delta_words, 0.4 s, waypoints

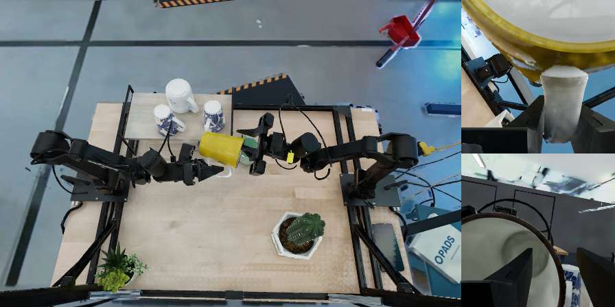R 26 712 359, -93 -33 14, 20 -16 97, 34. L -30 758 277, 99 -11 2, -9 -89 -44, 14. Camera 1037, 0 92 40, 100 0 0

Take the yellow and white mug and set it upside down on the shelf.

R right 55 down 29 near 5 tipnear 1 tipright 4 open 1 L left 10 up 8 away 44 tipaway 8 ccw 6 tipleft 4 close 14
